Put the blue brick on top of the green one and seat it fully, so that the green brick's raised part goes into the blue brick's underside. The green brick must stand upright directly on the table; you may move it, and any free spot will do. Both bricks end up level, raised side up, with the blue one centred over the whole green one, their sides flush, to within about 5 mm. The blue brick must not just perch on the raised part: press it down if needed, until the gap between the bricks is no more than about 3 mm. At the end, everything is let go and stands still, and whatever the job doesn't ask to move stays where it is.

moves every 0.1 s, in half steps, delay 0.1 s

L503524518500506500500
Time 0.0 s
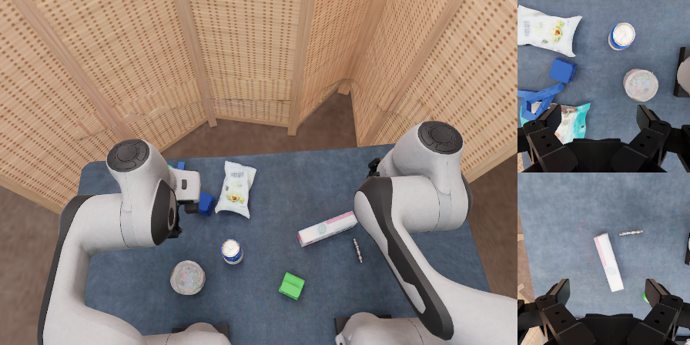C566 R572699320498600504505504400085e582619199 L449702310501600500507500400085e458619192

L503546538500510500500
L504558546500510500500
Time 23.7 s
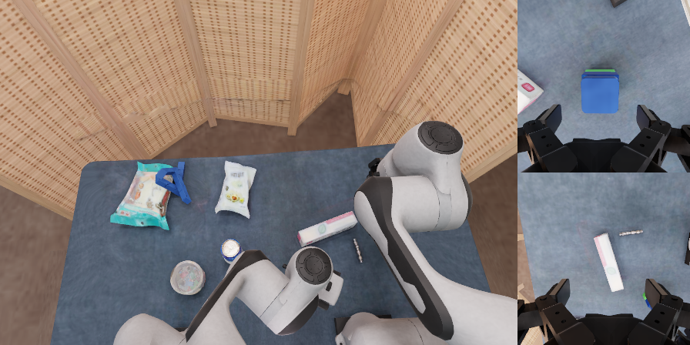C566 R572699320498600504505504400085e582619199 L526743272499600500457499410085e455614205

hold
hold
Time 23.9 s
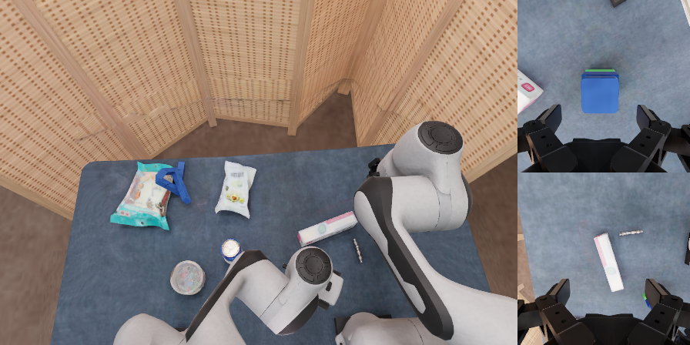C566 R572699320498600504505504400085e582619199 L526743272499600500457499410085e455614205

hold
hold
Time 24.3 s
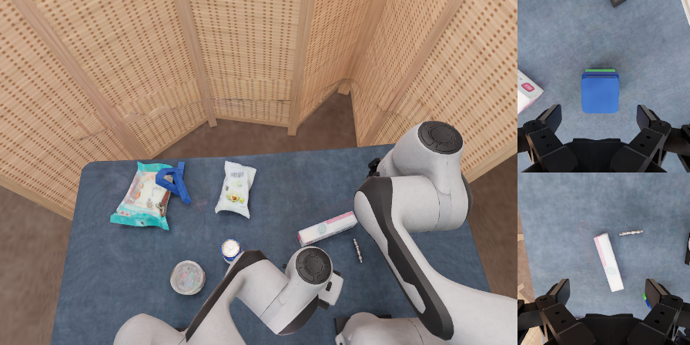C566 R572699320498600504505504400085e582619199 L526743272499600500457499410085e455614205

hold
hold
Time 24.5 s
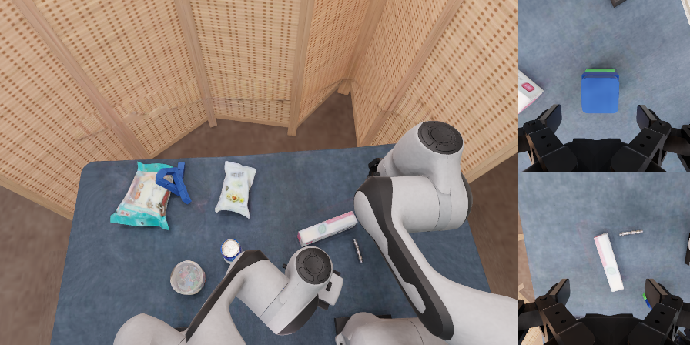C566 R572699320498600504505504400085e582619199 L526743272499600500457499410085e455614205

hold
hold
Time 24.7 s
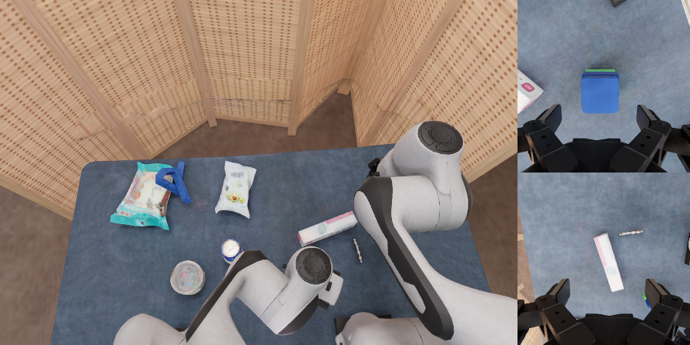C566 R572699320498600504505504400085e582619199 L526743272499600500457499410085e455614205

done
